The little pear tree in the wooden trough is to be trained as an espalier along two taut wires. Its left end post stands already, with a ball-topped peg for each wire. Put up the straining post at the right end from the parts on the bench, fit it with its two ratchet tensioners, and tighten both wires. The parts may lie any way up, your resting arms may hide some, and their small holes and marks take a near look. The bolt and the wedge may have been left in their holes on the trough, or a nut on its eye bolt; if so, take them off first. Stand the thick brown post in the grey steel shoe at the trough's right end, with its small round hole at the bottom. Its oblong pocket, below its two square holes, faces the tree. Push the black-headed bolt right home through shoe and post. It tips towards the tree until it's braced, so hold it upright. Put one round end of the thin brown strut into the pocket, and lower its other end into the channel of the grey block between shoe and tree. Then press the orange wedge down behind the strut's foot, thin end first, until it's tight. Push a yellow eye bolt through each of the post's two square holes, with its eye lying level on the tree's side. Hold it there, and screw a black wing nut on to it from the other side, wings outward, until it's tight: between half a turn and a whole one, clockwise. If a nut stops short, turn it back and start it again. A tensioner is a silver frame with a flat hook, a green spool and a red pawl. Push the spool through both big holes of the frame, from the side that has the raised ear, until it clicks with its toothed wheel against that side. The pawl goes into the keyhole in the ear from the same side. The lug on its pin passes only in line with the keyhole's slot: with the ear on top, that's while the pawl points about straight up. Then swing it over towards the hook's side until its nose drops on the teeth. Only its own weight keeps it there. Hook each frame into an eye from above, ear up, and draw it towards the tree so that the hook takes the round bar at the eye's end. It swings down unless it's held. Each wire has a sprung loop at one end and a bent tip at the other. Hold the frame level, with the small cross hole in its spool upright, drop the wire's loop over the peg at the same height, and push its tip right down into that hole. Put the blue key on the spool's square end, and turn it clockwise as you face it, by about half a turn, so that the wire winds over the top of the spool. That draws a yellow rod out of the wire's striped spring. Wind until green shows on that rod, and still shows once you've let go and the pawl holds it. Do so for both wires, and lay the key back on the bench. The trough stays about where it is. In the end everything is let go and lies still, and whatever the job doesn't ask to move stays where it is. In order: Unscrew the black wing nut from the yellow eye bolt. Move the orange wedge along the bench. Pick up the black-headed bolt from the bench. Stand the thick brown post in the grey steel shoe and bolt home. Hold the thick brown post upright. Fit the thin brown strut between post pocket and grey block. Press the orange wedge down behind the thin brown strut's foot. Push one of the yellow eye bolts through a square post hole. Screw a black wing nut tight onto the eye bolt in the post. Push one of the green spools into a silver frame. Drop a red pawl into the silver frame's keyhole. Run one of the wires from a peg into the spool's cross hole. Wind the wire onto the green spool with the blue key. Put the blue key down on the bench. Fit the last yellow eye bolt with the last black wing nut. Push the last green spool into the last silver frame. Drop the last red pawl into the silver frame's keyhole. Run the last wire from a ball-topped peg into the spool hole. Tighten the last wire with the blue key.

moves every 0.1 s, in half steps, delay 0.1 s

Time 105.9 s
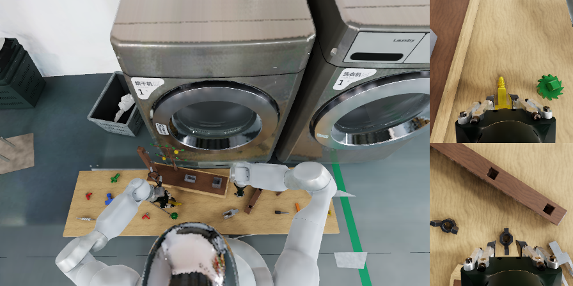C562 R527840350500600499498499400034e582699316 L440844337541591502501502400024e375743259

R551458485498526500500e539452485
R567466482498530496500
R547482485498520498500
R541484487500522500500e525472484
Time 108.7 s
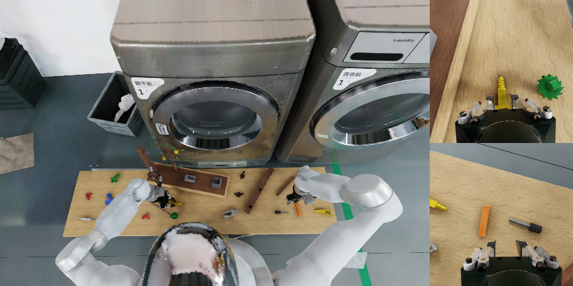C562 R595832333500600494403498476034e610677295 L440844337541591502501502400024e375743259

R531512492500514498500
R525512492498512500500
R520508493498510500500e493500508
R516506497500508500500e491496511
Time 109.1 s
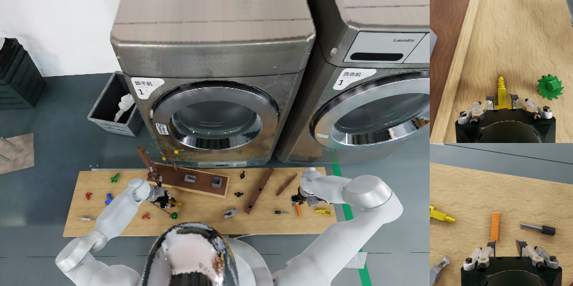C562 R600834332500600493401499486034e610677295 L440844337541591502501502400024e375743259

R512504497
R510504497500504500500
R510506499500506500500
R512508497500508500500
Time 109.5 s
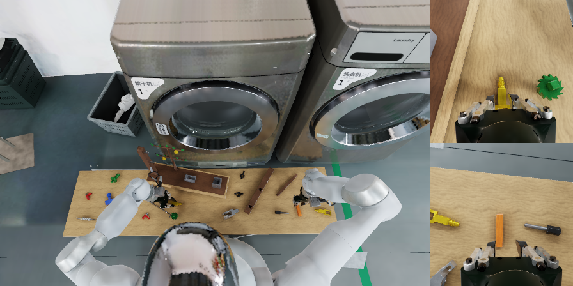C562 R603835331500600493401499488034e609677296 L440844337541591502501502400024e375743259

R508506497e491498509
R504502498e489496511
hold
hold
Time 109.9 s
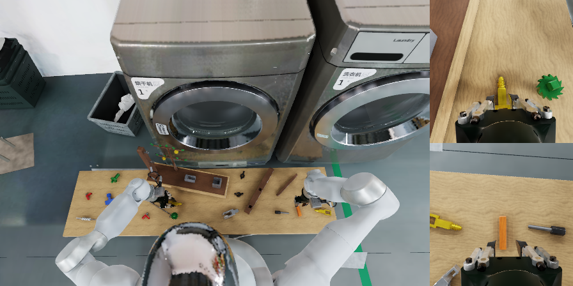C562 R604836331500600493400500491034e608678297 L440844337541591502501502400024e375743259

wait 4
R502512502
R506524500500502500500
R508528501
R506524502
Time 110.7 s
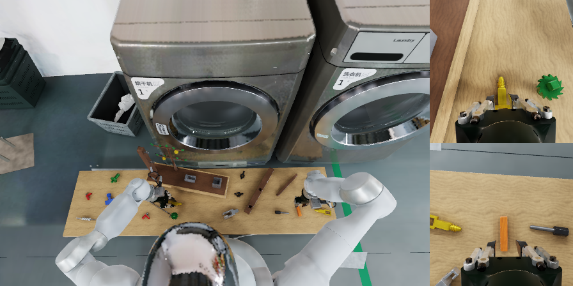C562 R605839331500600493400499492034e607680298 L440844337541591502501502400024e375743259

R502518502
R500516500
R500514500
R500514500
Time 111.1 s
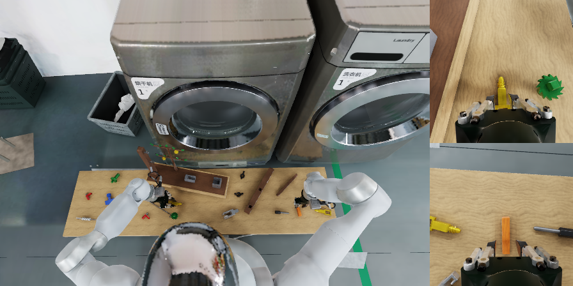C562 R606843331500600493400500492034e606683300 L440844337541591502501502400024e375743259

R498514500
R498512500
R498510500
R500506502500502500465
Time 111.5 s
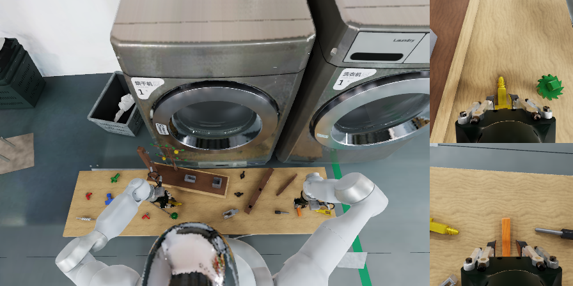C562 R606845330500600493400500492034e606685300 L440844337541591502501502400024e375743259

R500504500500502500465
R500502500500500500477
R500500500500500500487
R500500500500500500487
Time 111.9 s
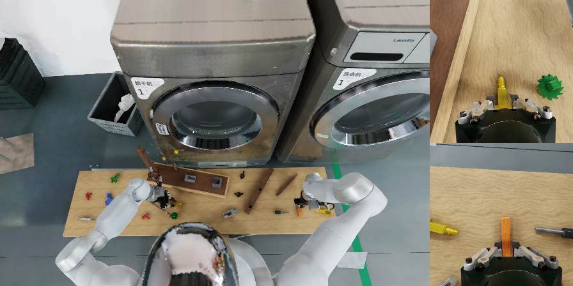C562 R605845331500600493400499493014e605685300 L440844337541591502501502400024e374743259

R500500500500500500487
R500500500
hold
R500500498
hold
R492480499 L498480500
R482458499498502502490 L496458498502502498500
R458452501496508504490 L512444505512504497500
R442456498494510504490 L528442504520506495500
R430464499494510506490 L548452499522510493500
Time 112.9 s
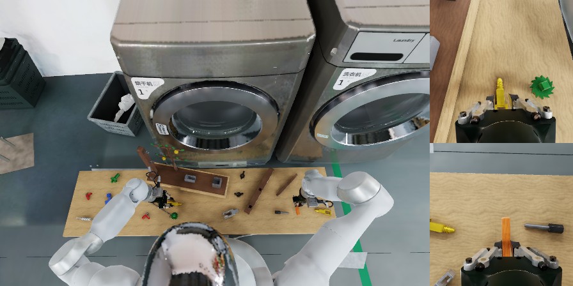C562 R599837331498600491400498498014e606679299 L441836335542591506498507400024e371740256

R425470505495510508490 L552458500522512493500
R432474503496508506490 L552462500522512493500
R434474504494508504490e474478522 L550462499522510493500
R430472503494510506490e470476524 L554460498524510494500
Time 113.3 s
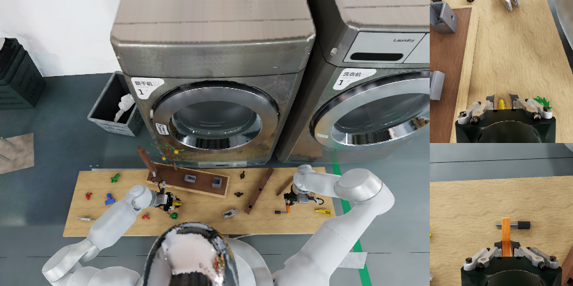C562 R585831331493599487400494507014e604675301 L451831333546587516491522403024e368738251

R434474504494508504490 L554462498524512494500
R436474500494508504490 L554462496522512493505
R430472501496508506490 L554462496524510494505
R434472504496508506490 L552464496522510493500
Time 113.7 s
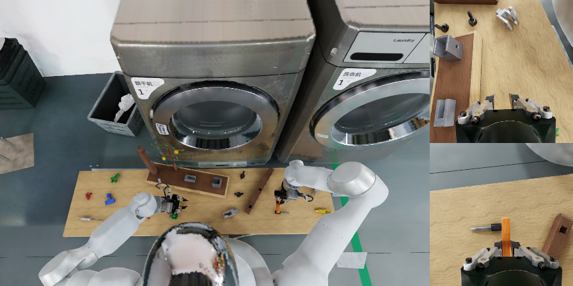C562 R571826332489598484401491515013e599672305 L461824332550582527484539409027e367738247

R434474504494510504490 L553464492522512493500
R431472505494510504490 L554460496524512494500e503508480
R432472503496508506490 L555464494522512493500e505510480
R434474504496508506490 L556460498523510492500
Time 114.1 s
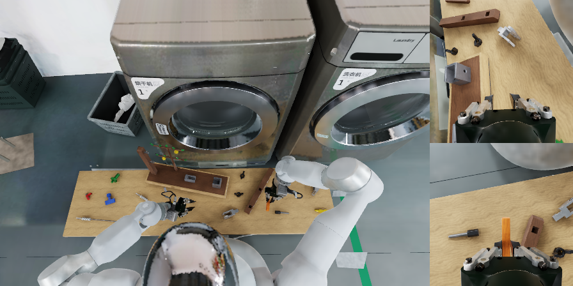C562 R560821332485597481403489522013e596669307 L469820330555577534479552417028e367738244

R432474503494510504490e471486516 L554460496525510492500
R433472506494508504490 L555464492523512492500
R433472506496508504490 L555464492520512493505
R432472503496510506490 L554462496522510493505
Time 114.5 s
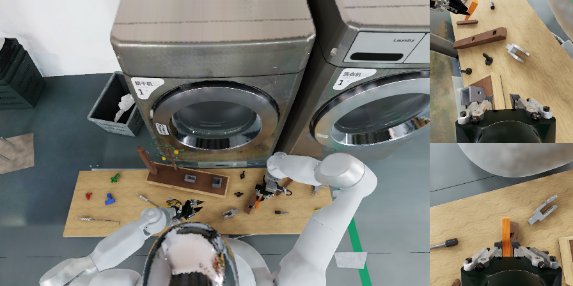C562 R547816333480596478405488530013e591667310 L480814328561568540475565429029e368740241

R434474502496508506490 L555462494523510492500
R436474504496508504490 L555464494522510493500
R432472503494510504490 L554462496522510493500
R434472504494510504490e489502507 L553462494523510492500
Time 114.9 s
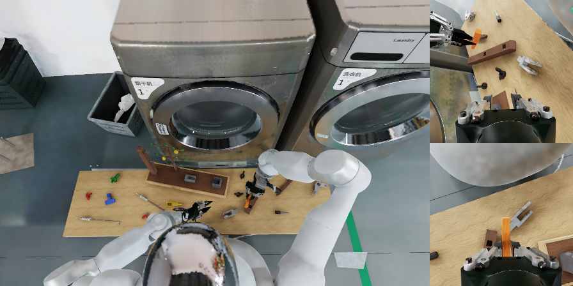C562 R533810333475594476409486538013e587665312 L490808326567559546472577442032e370742240

R442476504496508504490e496506504 L551464493522512493500
R446480504498508506490 L551466493520510493500
R456484503498506504490 L544466497518508493500e518520493
R472488500 L528476500512506495500e513514493
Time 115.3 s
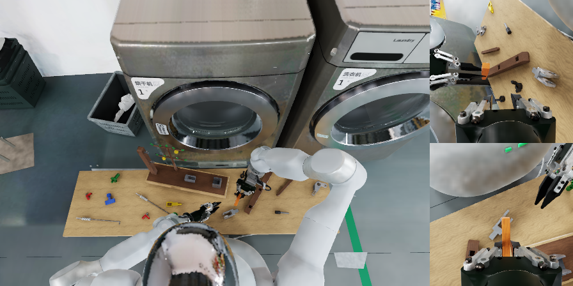C562 R521806334471592475412484545013e585665313 L501802324573548548471586458032e372745240

R482492499 L522480503510504495500
R486494499498502500490 L520480505510502497500
R486494499e504508500 L520482501508504497500
R490496503e508508499 L516482503508504497500
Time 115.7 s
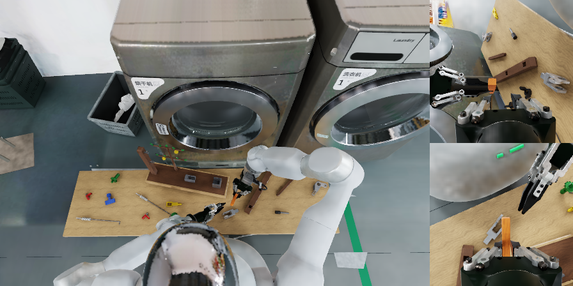C562 R518804333470592474412485546013e583665314 L505800323575544549471589464032e374747239

R490496503500502502490 L514484507508502499500
R494498502 L512486507506500498500
L512484507506500496500
L512484505508502497500
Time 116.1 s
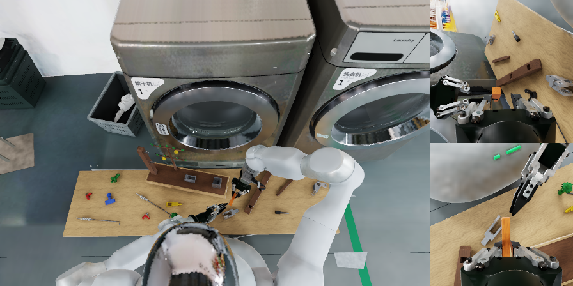C562 R517804334470592474413484546013e584666314 L508798323577541549472591469032e375748240

L510488505506502498500
L506490504
L501490508
L499492508
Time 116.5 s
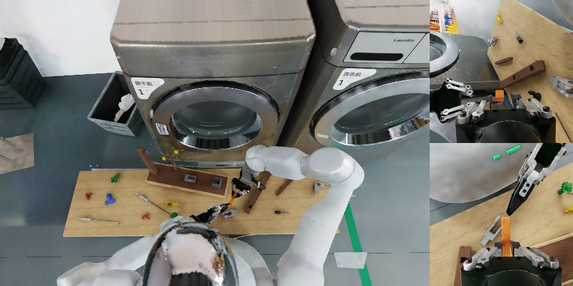C562 R516804334470592474413484546013e584666314 L509798322577540549472591471032e376748240

L499492508
L501492508
L501490508
L500492506
L500496504
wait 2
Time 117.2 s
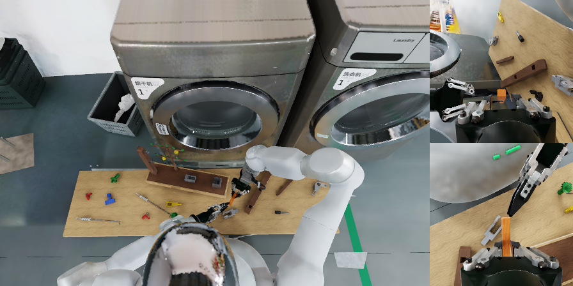C562 R516804334470592474413484547014e584666314 L509797323577539550472592471032e376749240

hold
L508502507500502498500
L515508513502504496500
L515514515
L511516511500502500500
L510510507
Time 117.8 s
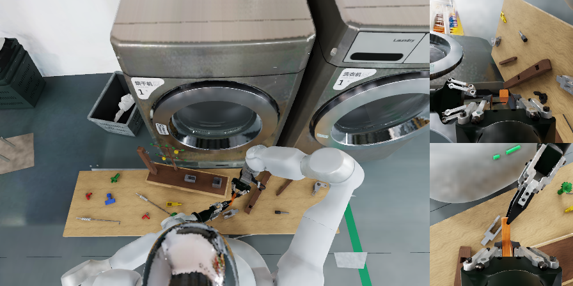C562 R516804334470592474413484547014e584666314 L512798326579537548473593473032e378751242

L508510507
L512510505
L512510505
L508508503
